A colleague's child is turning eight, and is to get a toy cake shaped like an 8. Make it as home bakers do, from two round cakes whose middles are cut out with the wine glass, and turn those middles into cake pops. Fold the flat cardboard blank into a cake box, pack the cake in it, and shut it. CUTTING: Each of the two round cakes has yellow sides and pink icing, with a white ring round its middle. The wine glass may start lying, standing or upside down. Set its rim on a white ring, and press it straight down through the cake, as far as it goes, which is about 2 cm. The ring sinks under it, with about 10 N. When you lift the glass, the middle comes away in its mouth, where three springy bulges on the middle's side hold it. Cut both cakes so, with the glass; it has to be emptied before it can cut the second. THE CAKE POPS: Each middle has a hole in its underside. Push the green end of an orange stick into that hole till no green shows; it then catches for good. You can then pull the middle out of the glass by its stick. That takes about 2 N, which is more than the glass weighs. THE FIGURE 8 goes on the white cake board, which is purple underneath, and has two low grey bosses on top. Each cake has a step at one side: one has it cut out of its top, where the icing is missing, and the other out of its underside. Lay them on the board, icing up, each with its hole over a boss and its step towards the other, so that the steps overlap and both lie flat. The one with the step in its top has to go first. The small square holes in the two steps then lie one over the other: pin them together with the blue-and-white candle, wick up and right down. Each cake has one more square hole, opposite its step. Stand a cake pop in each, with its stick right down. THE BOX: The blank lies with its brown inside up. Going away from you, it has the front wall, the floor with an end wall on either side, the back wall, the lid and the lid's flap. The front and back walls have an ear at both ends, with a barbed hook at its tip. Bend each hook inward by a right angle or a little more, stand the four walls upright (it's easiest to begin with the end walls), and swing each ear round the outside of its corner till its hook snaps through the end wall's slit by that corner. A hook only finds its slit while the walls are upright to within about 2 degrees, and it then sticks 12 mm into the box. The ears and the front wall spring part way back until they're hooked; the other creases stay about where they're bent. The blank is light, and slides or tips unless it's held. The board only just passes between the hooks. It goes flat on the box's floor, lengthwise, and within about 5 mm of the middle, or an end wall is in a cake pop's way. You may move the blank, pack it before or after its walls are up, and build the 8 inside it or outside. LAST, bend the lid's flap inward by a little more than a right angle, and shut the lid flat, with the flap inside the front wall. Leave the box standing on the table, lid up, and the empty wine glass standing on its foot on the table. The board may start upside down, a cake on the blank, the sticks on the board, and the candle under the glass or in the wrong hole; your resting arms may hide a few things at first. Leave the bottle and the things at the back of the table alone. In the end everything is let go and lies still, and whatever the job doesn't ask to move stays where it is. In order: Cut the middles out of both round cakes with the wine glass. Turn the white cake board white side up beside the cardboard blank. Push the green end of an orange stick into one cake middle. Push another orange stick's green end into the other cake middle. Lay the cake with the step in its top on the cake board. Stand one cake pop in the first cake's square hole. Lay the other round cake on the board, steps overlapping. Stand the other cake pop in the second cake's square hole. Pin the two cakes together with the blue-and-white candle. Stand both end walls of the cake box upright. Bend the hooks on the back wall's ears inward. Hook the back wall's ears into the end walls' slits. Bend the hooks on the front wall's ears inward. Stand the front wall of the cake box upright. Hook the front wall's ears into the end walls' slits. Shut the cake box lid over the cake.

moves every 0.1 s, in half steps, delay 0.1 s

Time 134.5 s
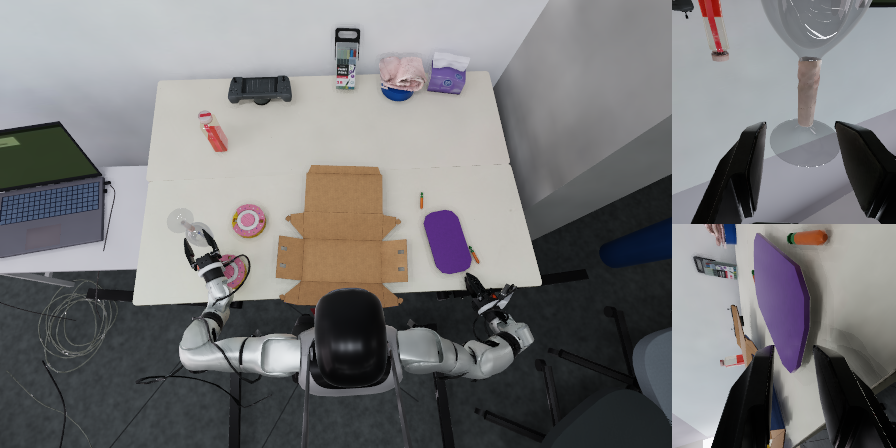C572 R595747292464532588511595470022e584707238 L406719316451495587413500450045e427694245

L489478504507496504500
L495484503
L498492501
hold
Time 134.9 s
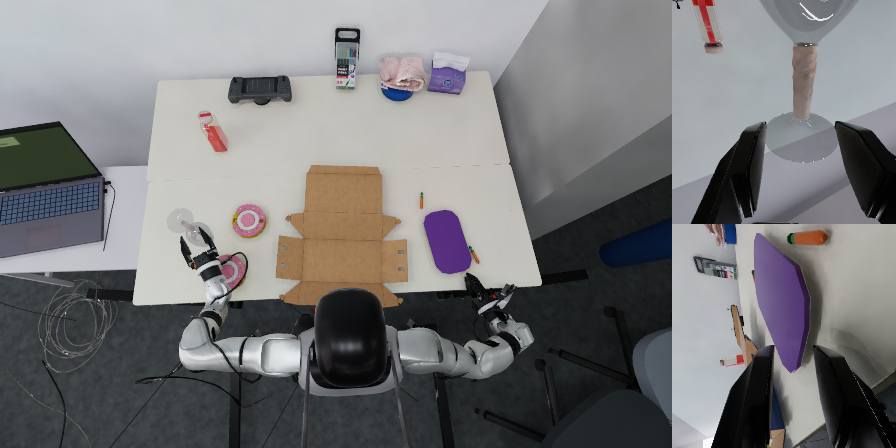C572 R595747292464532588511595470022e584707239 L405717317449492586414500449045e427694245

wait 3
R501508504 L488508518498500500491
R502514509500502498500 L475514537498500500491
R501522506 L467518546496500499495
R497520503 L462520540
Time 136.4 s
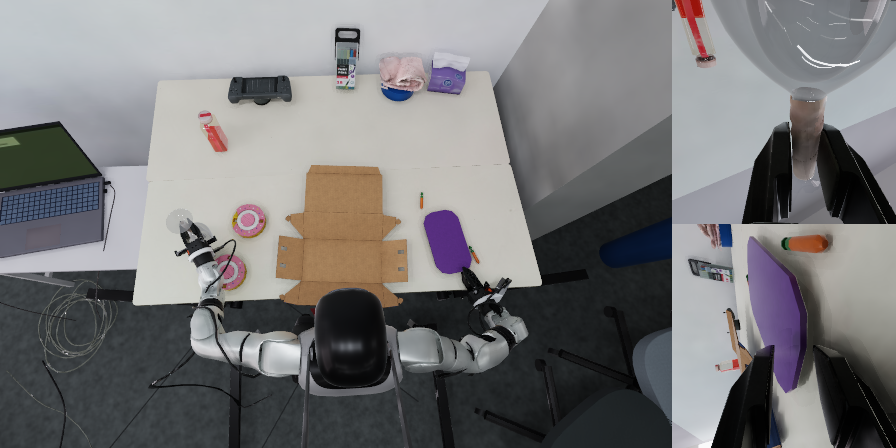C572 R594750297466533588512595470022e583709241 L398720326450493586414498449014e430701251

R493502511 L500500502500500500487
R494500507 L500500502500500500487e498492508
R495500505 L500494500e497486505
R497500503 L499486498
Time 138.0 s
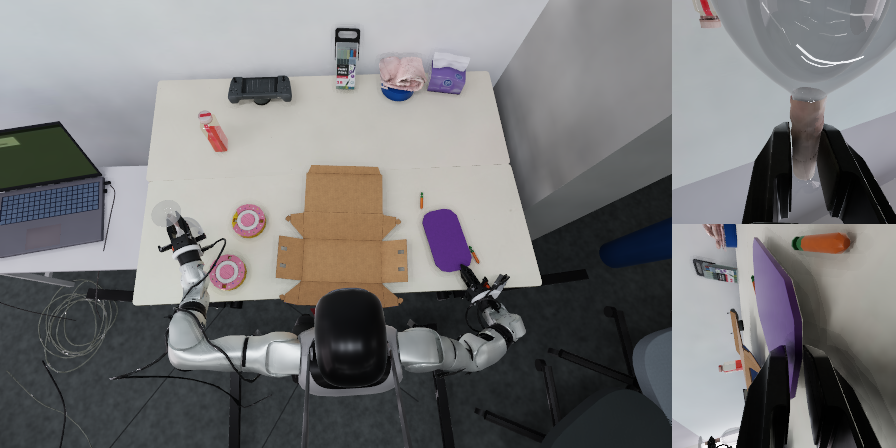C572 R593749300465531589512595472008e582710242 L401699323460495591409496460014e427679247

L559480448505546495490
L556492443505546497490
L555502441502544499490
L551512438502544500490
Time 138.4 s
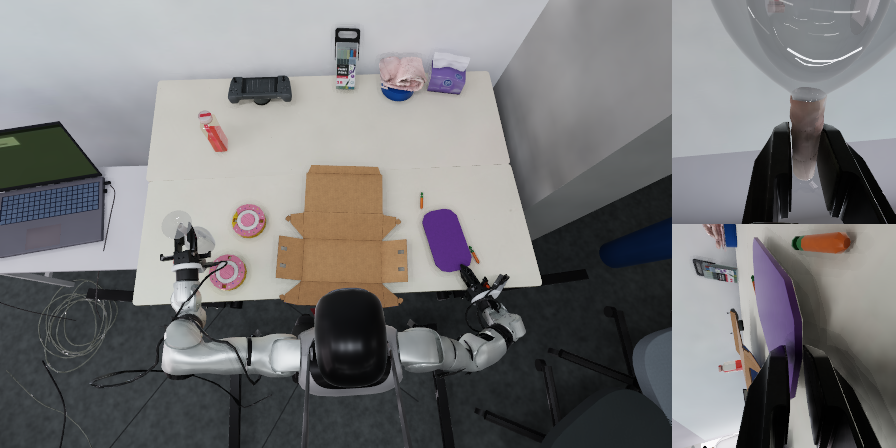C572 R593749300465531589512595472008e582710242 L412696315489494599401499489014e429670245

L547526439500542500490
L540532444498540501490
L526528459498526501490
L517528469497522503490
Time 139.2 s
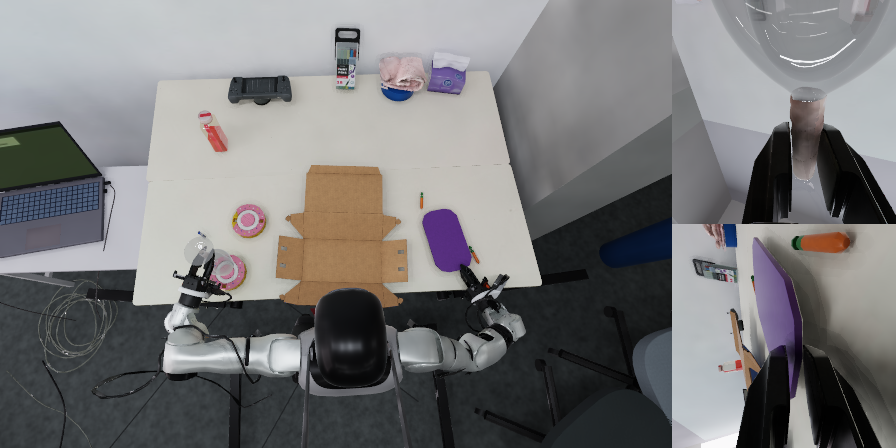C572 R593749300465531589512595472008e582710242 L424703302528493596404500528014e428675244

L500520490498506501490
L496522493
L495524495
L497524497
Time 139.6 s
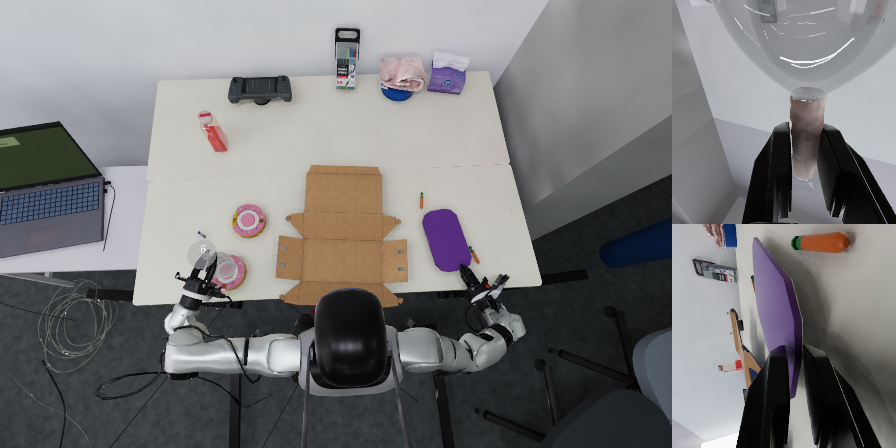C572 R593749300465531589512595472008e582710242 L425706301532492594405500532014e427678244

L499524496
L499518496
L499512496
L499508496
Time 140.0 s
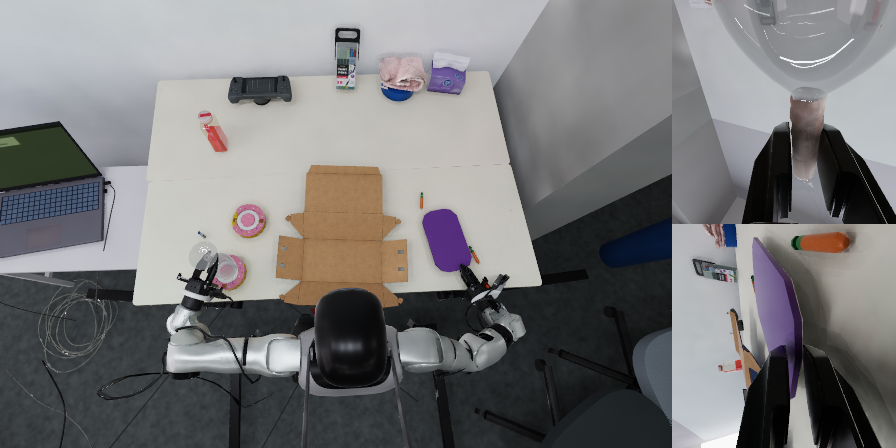C572 R593749300465531589512595472008e582710242 L425708301532492595405500532014e427680244

L499506496
L499506498
L499506498
L499506498
L500504498
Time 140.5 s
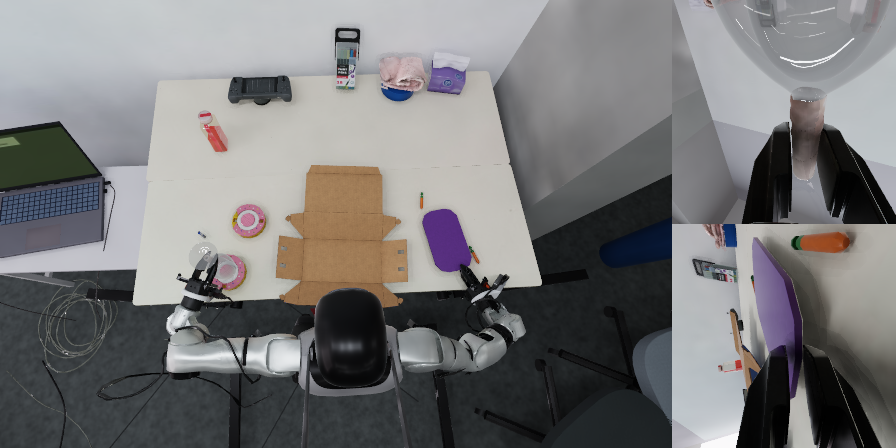C572 R593749300465531589512595471008e582710242 L425709301532493595405500532014e427681244

hold
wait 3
R500490500 L499510496
R500480500503500503492 L496518493498500500490
R502462500509500504493 L495524495
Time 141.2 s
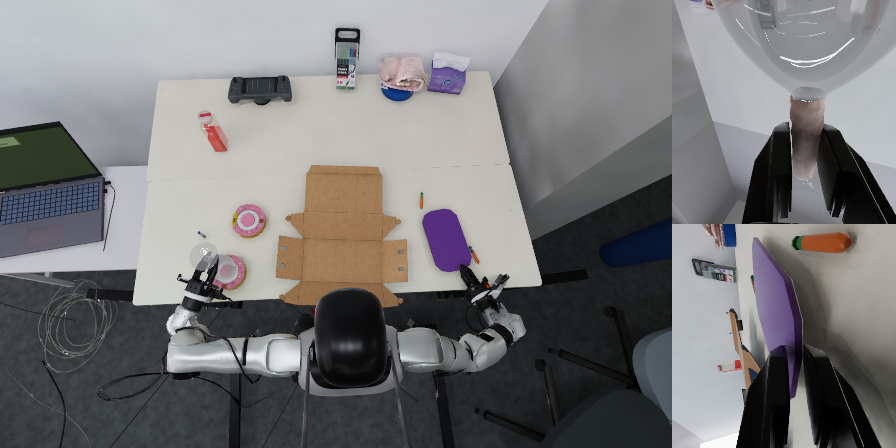C572 R593749299465531588512595471008e582710241 L425710300532494595405500532014e427681243

R501446502517500508492 L494522499
R502426509525500508492 L497522497496500499490
R500412516529500509493 L501520496
R496408528534496496494 L501526494493500496490
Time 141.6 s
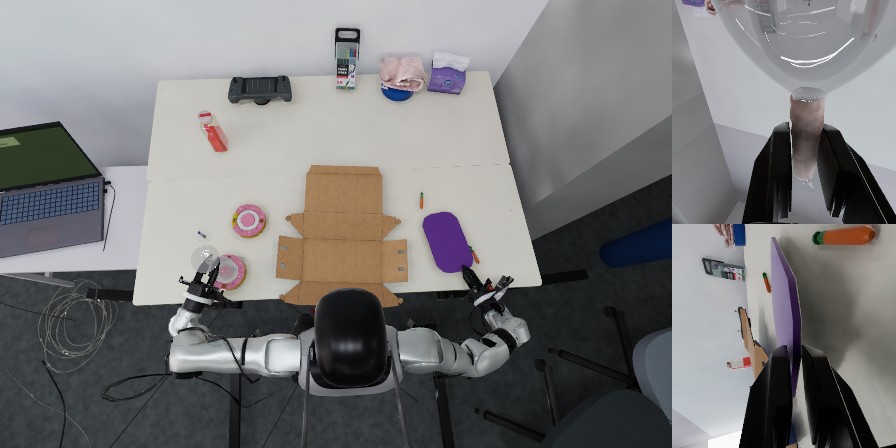C572 R593742298464526590509597476005e582710238 L424713300532494594405499532014e426685243

R489406537537492482495 L502532492491500494490
R474414551541488473500 L502538492488500491490
R464424559542488469500 L504536491490502491490
R452438563540488470496 L507538489488502491490
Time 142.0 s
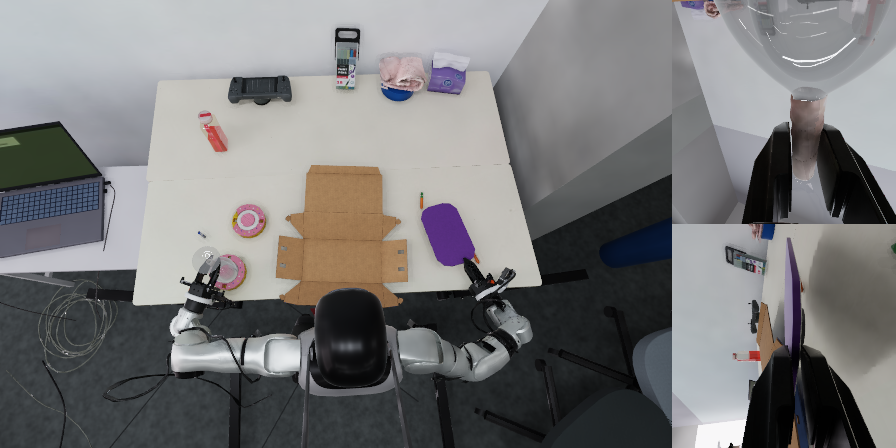C572 R590734303461519590520597488005e581711236 L424716300531494595405500531014e426687243

R450444564540488468496 L507538487488502491490
R448446566540488468496 L507534487488502491490
R444456563538488468496 L507536489488502491490
R462464540547488439496 L504528493493502494490
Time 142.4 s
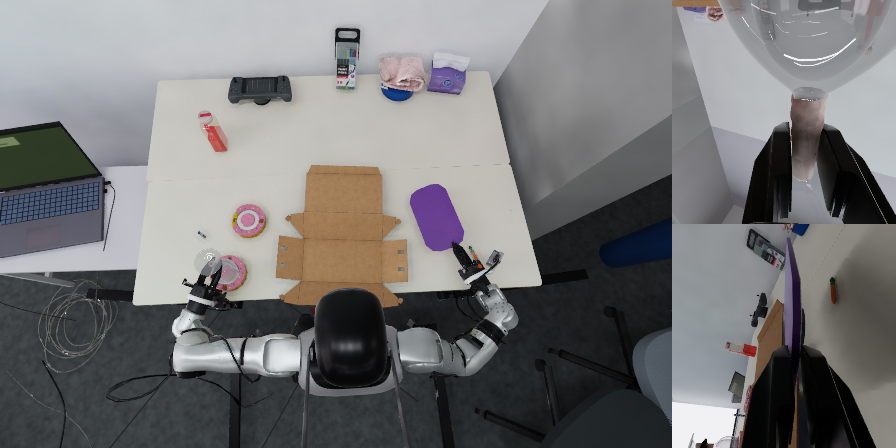C572 R581728313458511590538592507005e578715238 L424719299531496595405502531014e427689243

R481472520556488410496 L501522496
R494474507563488387496 L500520498495498495490
R492474506566486384496 L499518498495498495490
R490474506567486382496 L499516498495498495490
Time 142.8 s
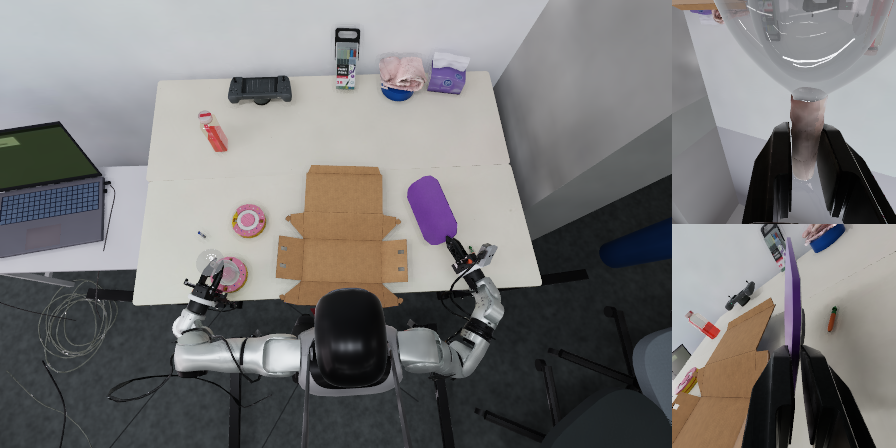C572 R579728317458509590580550533005e575718237 L425720299533495594406500533014e427690243

R489476504567486382496 L498512500497498497490
R489478502565486380496 L498512500495496495490
R489482502563488379496 L497514497495496495490
R487484501561488379496 L497514497495496495490e501506488
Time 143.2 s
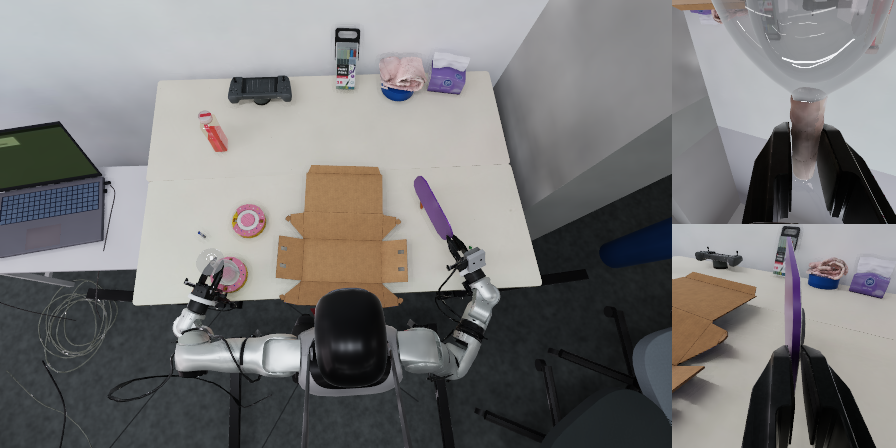C572 R579726317458507591589485542005e573720237 L425720299534495594406500534014e427690243

R488488499561488381496 L499514498495498495490
R492490498561488381496 L498512500495498495490
R493492496559488380496 L498512500493498494490
R462494485541476413496 L499512498493498494490
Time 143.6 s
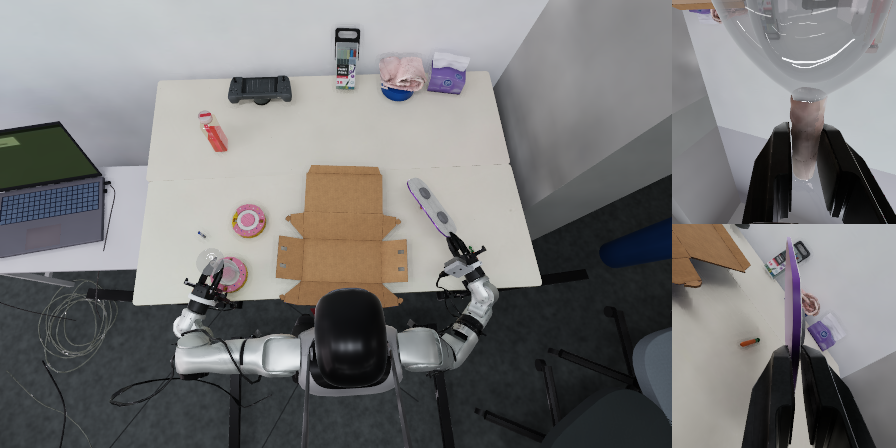C572 R579725318458505591552420529005e572722242 L425720299533495594406499533014e427691242

R433494472521466445496 L499512496493498494490
R443492479508472475496 L499514496495498495490
R439484482507470479496 L499514496495498495490
R430484482507466479496 L499514496495498495490
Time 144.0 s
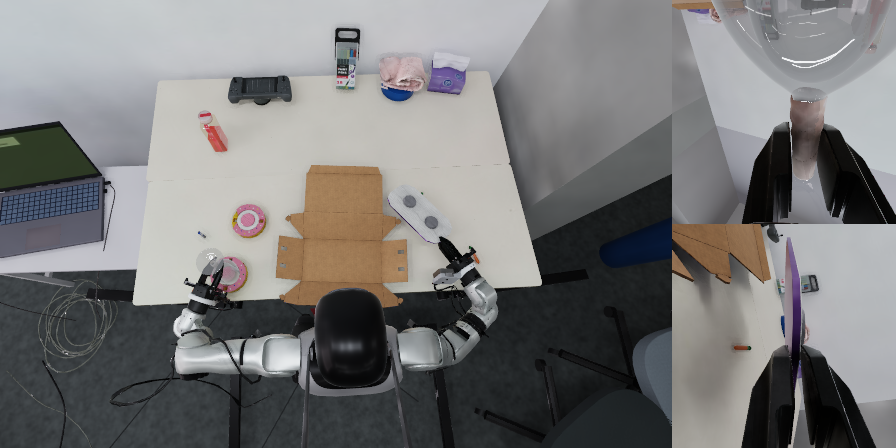C572 R570725314446510583519405523005e572721243 L425720299533495594406499533014e427691242

R416480474508460475496 L499512496493498494490
R414478474508458475496 L499512496493498494490
R414480474508458473496e514486493 L499512496495498495490
R414480474508458475496 L499512496495500497490
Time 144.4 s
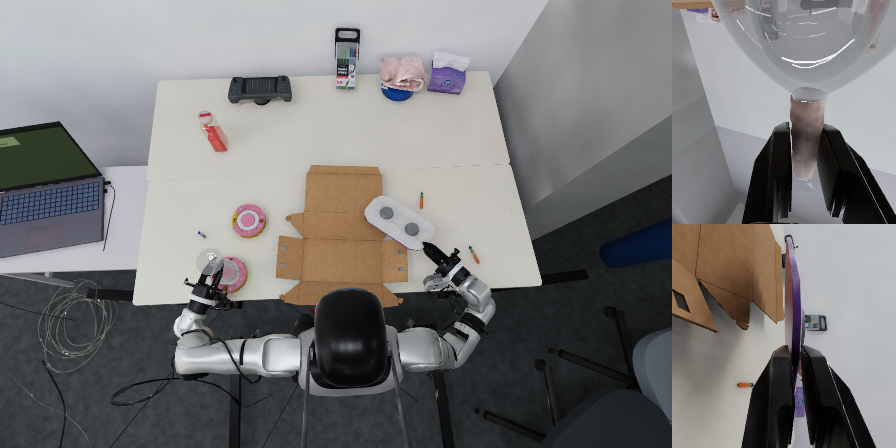C572 R558724310432516571502403524005e573721242 L425720299532495594405500532014e427691242

R414482474508458475496 L499512496495500497490
R414486474508460475496 L499512496495500497490
R416486474508460475496 L499512496495500495490
R416482474507460477496 L499512496495498495490
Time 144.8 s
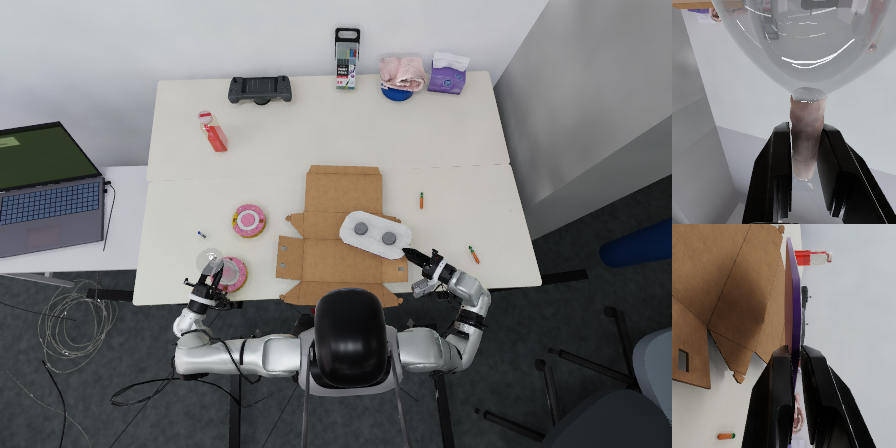C572 R542722304418527551480404518005e576718242 L425720299533495594406500533014e427691242

R416484474505458477496 L499512496495498495490
R418486473505460477496 L501512496495498495490
R443490480504472484496 L501512496495498495490
R452502485503476486496 L501512496495498495490
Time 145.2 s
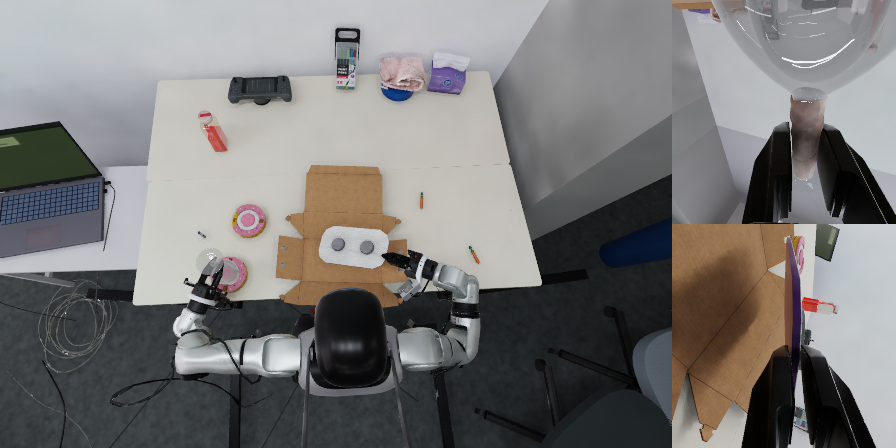C572 R531721301414536535465407510005e577717246 L425720299533495594406500533014e427691242

R457510490505478489496 L499512496495498497490
R457514492505476487496 L499512496495498497490
R470514495503484488496 L499512496495500497490
R486516499502490492496 L499512496495500495490
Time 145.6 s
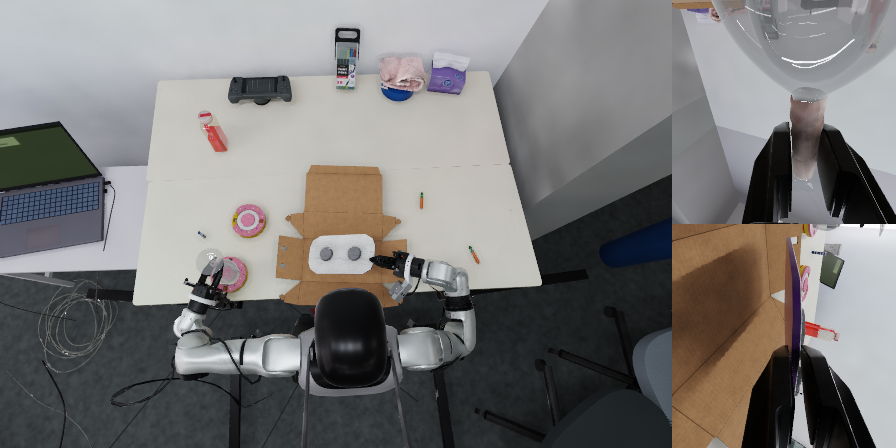C572 R523723299412541524459409504005e576717250 L425720299533495594405500533014e427691242

R496518501 L499512496495500495490
R499518504 L499512496495498495490
R499512504 L501512496495498495490
R501512504 L501512496495498495490
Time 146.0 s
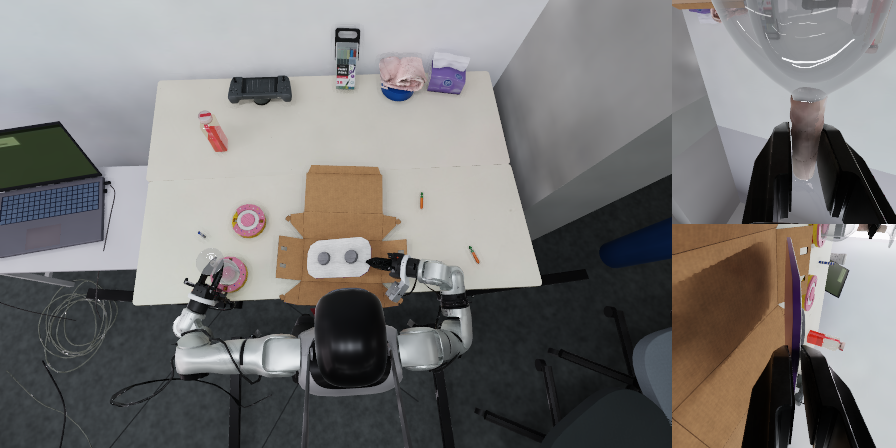C572 R522727298412543521457410504005e575718251 L425720299533495594406500533014e427691242

R501510504 L501512496495498495490
R501510504 L499512496495498495490
R503508505 L499512496495498495490
R503502505 L499512496495498497490
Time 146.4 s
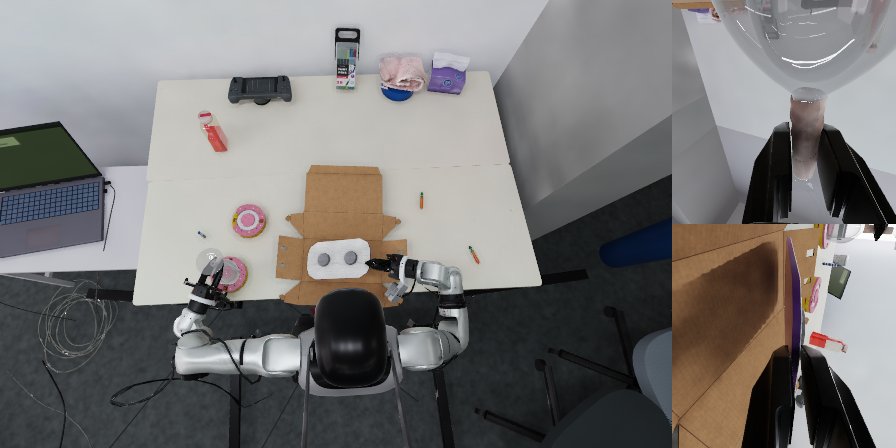C572 R522730298412543521456410504005e573720251 L425720299533495594406500533014e427691242

R503496507 L501512496495500497490
R501494506 L501512496495500495490
R501492506 L499512496495498495490
R499492504 L499512496495498495490
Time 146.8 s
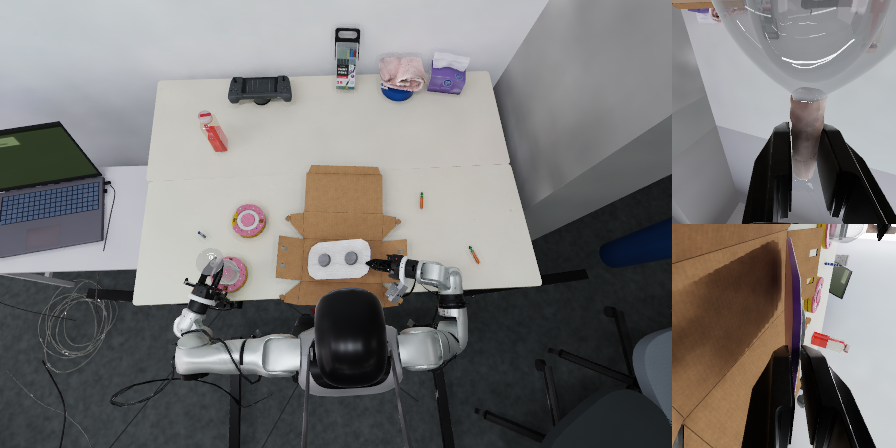C572 R522731298413544521456410504005e573720251 L425720299533495594406500533014e427691242

R499492506 L499512496495498495490
R499492504 L501512496495500497490
R500494502e506494499 L501512496495500497490
R500496500 L499512496495500495490
L499512496495498495490
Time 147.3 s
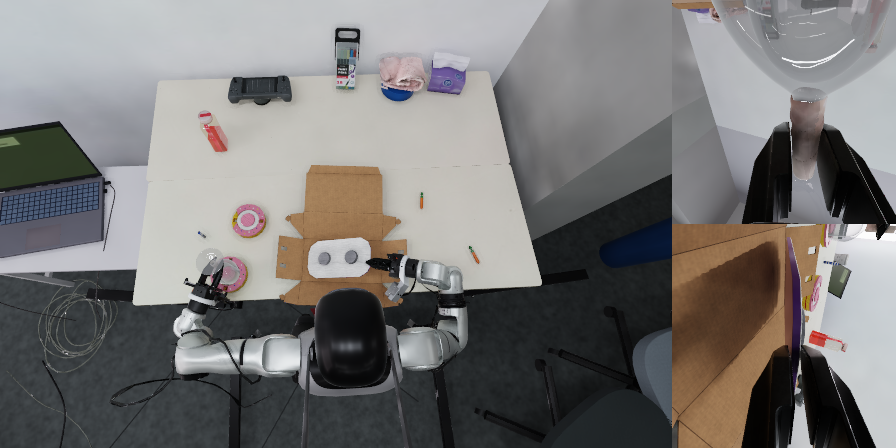C572 R522729299413543522456410502005e573720251 L425720299533495594406500533014e427691242

R498504500 L499512498495498495490
L501512496495498495490
L499512496495498495490
L499512496495498495490
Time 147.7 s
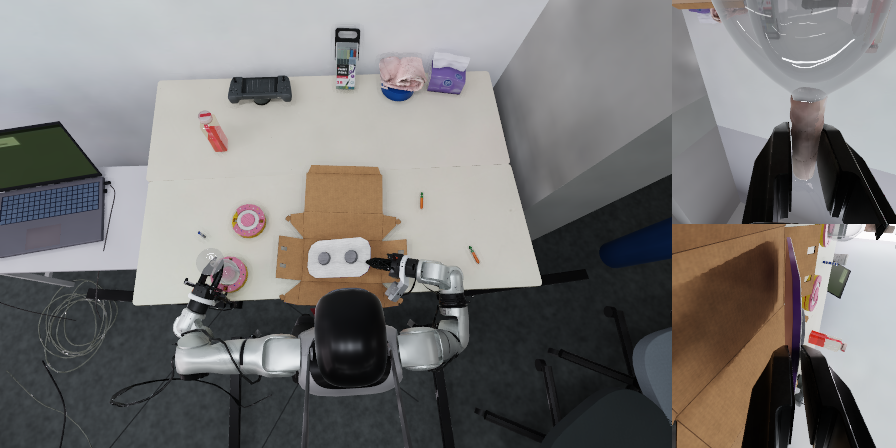C572 R522729299413543522456410502005e574719251 L425720299533494594406499533014e427691242

L499512496495498495490
L501512496493500494490
R501502502 L498502500497498497490
R501502504 L497494505502498500490
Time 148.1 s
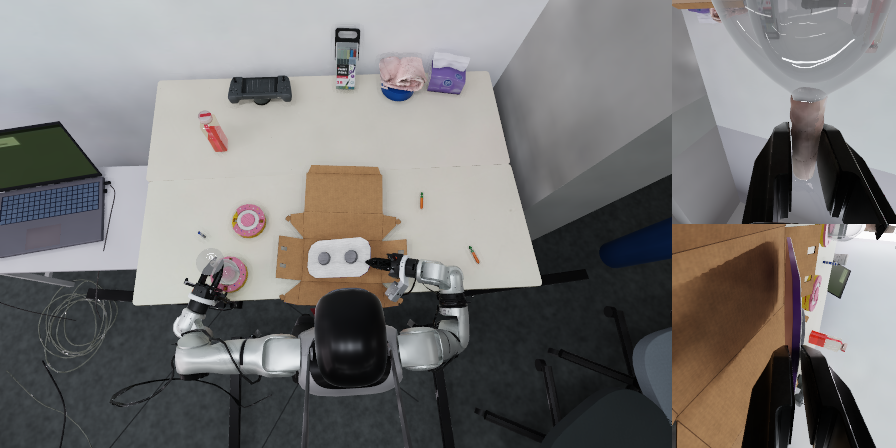C572 R522730299413543522456410502005e574719252 L425720300533495594406500533014e427691242

R503502505 L497490503
R503502505500498500496 L498490501
R501506504 L498484501
R501510502 L500480502
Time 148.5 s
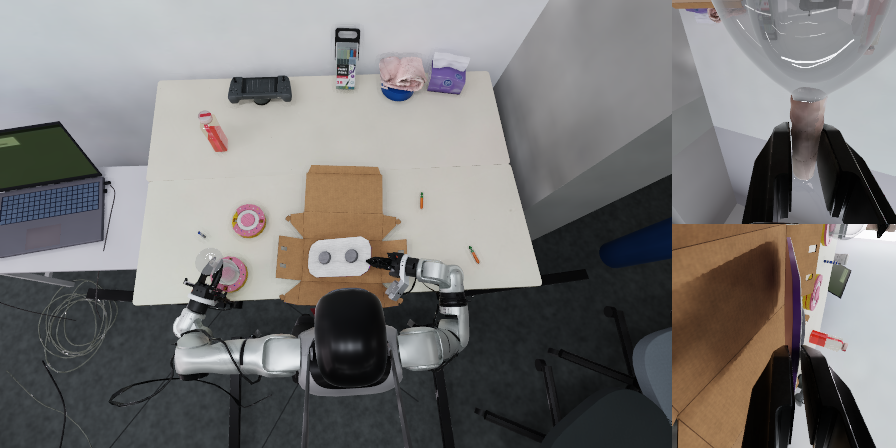C572 R522730300413544522456410502005e573720252 L425719299532495595405501532014e427690242

R500514500 L500476502
R500516500 L497476503
R501512502 L497472503
R501508502e506494499 L497472503
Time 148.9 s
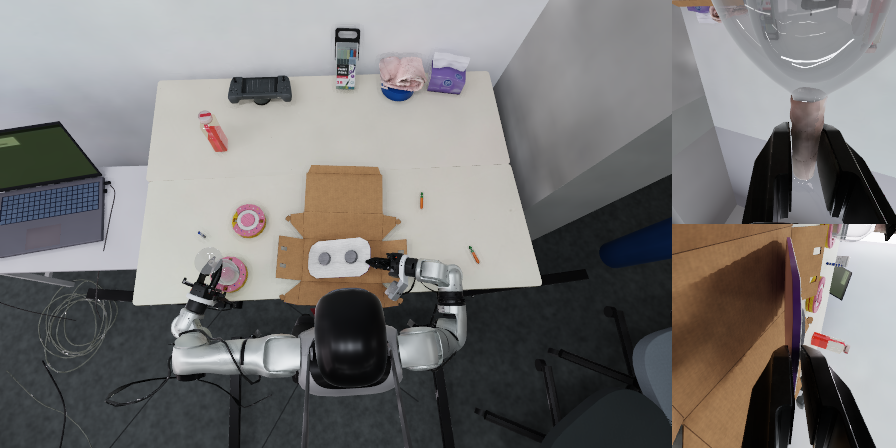C572 R522732299412543521456410502005e573720252 L425717299533496594405501533014e426687242

R503508503500500498516e510490500 L499468504
R502508500500500498516 L499466504
R500508498500500500528 L499460504
R502506499498500500517 L499458504
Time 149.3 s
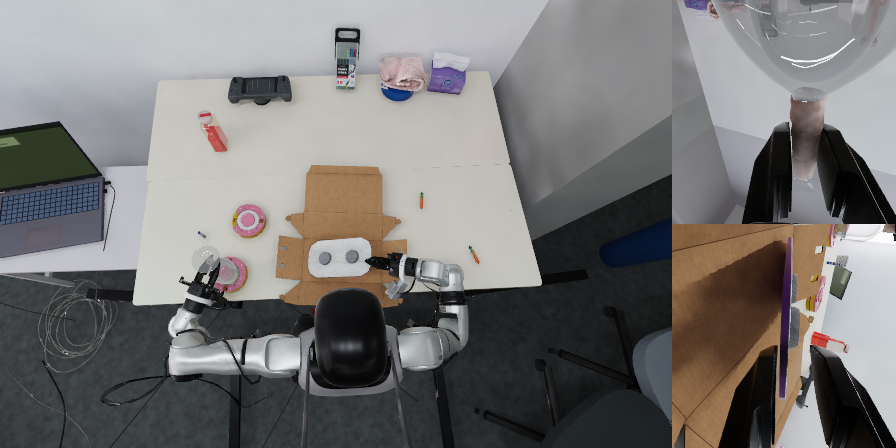C572 R522733300412543521456410502022e573719253 L424713299532496595405501532014e427683242

R504506499498500500526 L499450504
R506506501500500500518 L499444504
R502510500499500496528 L516456520500498484490
R500512502500502492519e513490499 L533472536493498468490
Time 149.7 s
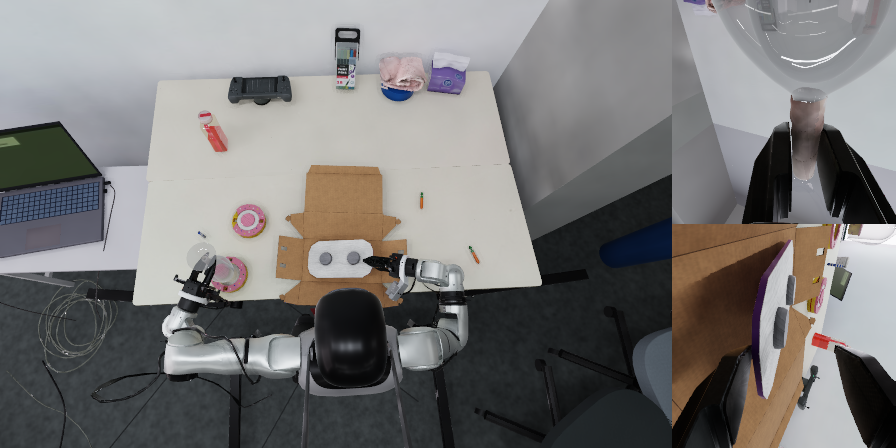C572 R523734299412543520456410502058e574719252 L425705300532496595405501532014e427676243

R498516501499502485511e515488499 L548494548490500456490
R498522500500500484500 L557502554490502455490
R496526499500500484500 L561506555490502455490
R502530500499500479500 L562506558490502455490
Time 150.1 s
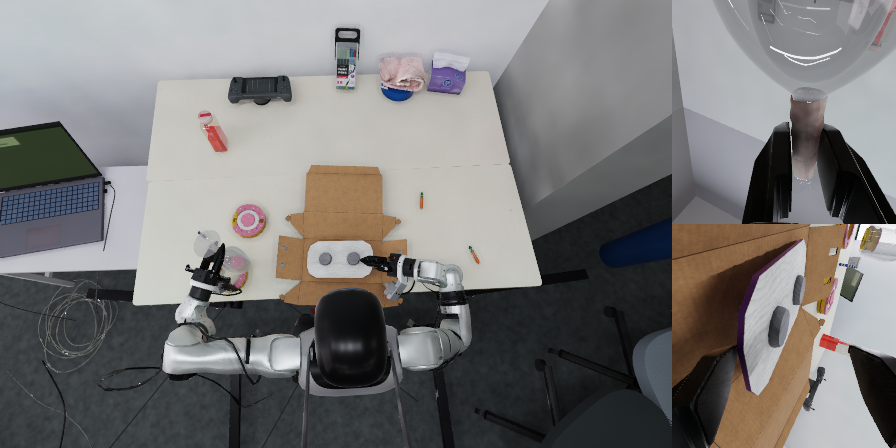C572 R522737299415549521450413503069e575718252 L431705308528495596408526528014e428674244

R500528502499500477500 L564504558490502455490
R500526502499500477500 L565504556490502455490
R500524500499500479500 L565502556492502455490
R500522500501500480500 L563502556492502455490
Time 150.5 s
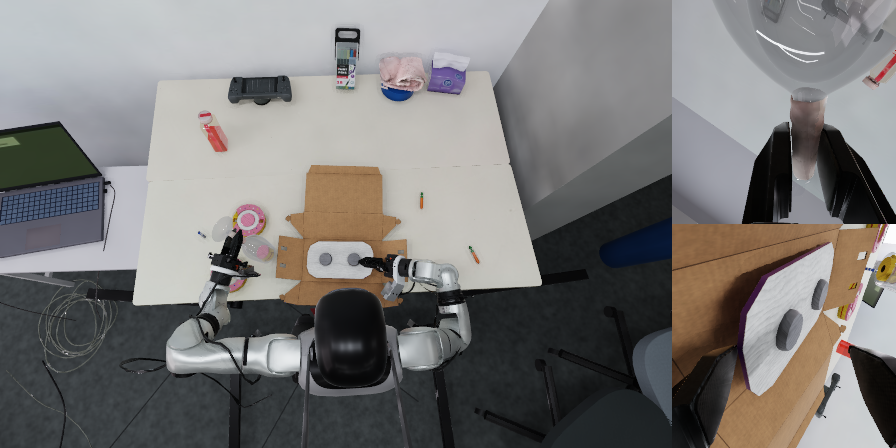C572 R522741299422559520440420503069e575718253 L440709317525496597418553523014e427680245

R500520500500500482500 L562500558492502455490
R500516502500500484500 L561496557492502457490
R500512502501500488500 L561496557492500455490e509566523
R500510502500500492500 L557496556492500455490e514568528
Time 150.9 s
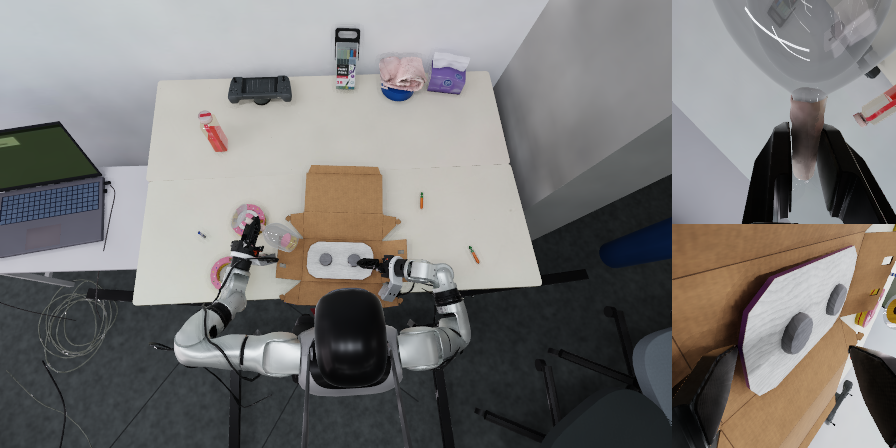C572 R522744299428567520432427503069e574718254 L452713328523498597439577516014e428691249

R504508501500500492500 L554490558496498456490
R506506501500500492500 L552484559497498458490
R508504500500500490500 L552488559494498455490
R508500500500500490500 L548492558492498455490
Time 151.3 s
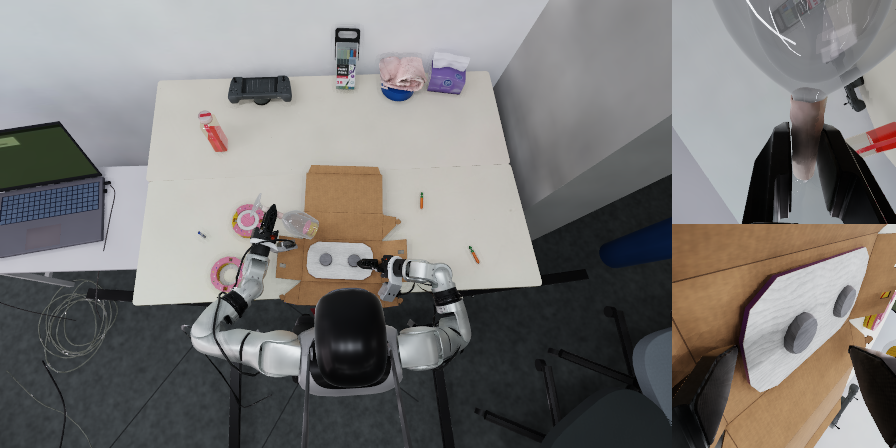C572 R523746299432570520429430503069e575718254 L461715337521499598461591509014e432702256

R510500500499500487500 L550494557492498455490
R510502500499500485500 L550494557493496453490
R510502500499500485500 L553490554494496454490
R511502498499500487500 L552488549494498455490
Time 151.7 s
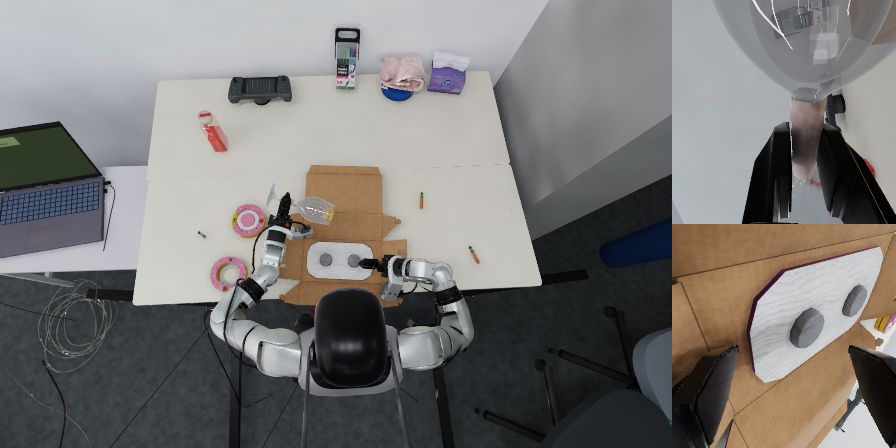C572 R525746300437575520424435503069e576717255 L470718345520502598483599501014e438709262

R506500499500500492500 L533480534499498469490
R504496499500500492500 L525474518504498482490
R504494501500500490500 L526468504508498492490
R506482501500500492500 L524464502509500496490
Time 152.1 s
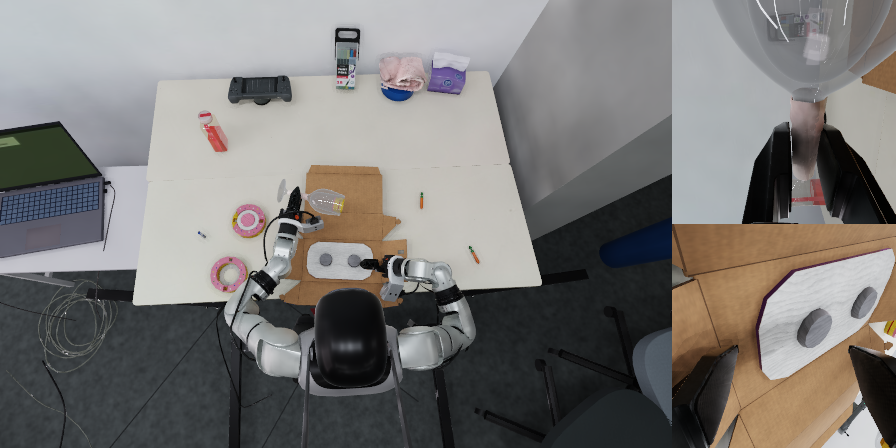C572 R526746299441578520421439503069e577716255 L476721349519505598499600495014e444713267

R506474499 L518462502511502498490
R504478499 L511462505511502496490
R500480500 L507462506511502496490
R501480502 L509462506511502496490
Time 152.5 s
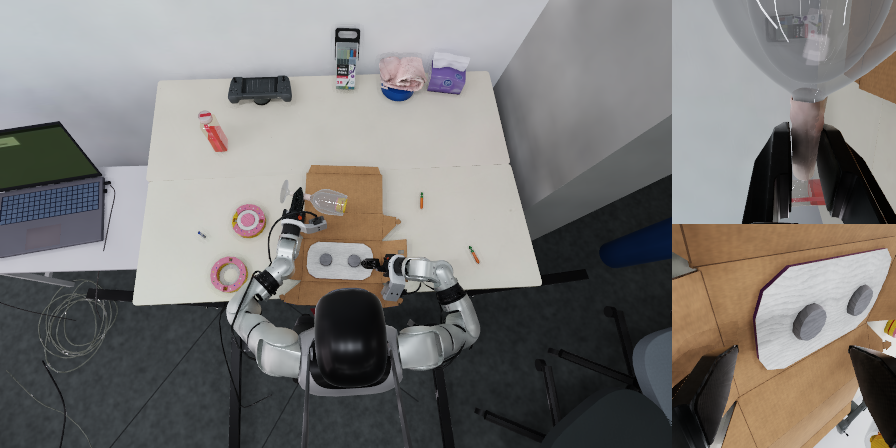C572 R527743299443580519419442503069e578713257 L477721349518506598499600495014e445713267

R501478502 L509462504511502496490
R501480502 L505470503509500496490
R501480502 L503480503507500497490
R501482502 L501490502
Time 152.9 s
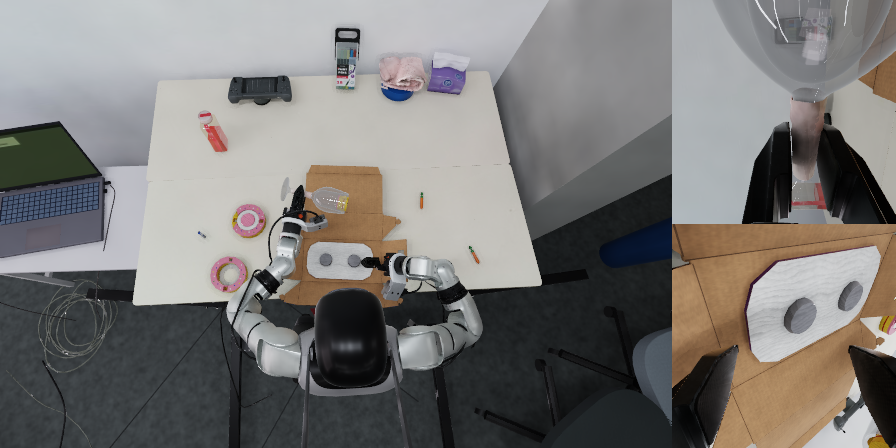C572 R527739299443580519419441503069e579712257 L478717349519502598500600498014e445713268

R501486502 L502496500
R501490502
R503496503
R503498503
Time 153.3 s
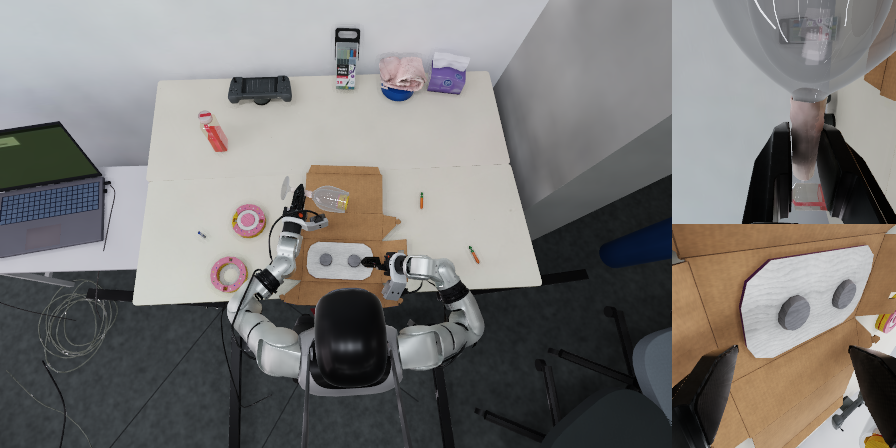C572 R526737299443580519419441503069e580711258 L478716350519500598500600500014e445713268

R503498503
R503498503
R503498503
hold
hold
